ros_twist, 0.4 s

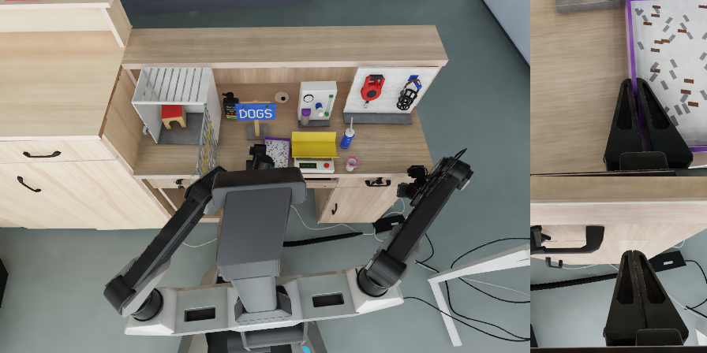R 336 -585 -41, 71 -7 -70, -9 -100 0, 0. L 470 -47 27, 85 -16 -50, -18 -98 0, 3. Camera -109 -16 997, 46 -3 -89, -10 -100 -2

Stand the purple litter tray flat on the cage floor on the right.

right_twist: {linear: {x: 0.000, y: 0.000, z: 0.000}, angular: {x: 0.00, y: 0.00, z: 0.00}}
right_gripper: {position: 0.000}
left_twist: {linear: {x: 0.009, y: 0.012, z: 0.099}, angular: {x: 0.01, y: 0.01, z: 0.00}}
left_gripper: {position: 0.000}
